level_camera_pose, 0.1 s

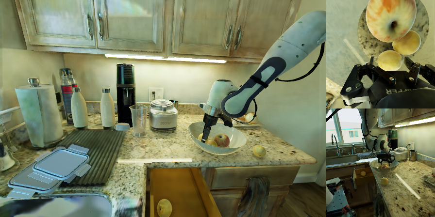R 253 401 670, -11 99 9, -37 4 -93, 83. Camera 439, 2 32 95, 100 -5 0
R563600418489599509463504407083

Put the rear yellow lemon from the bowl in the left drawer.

hold
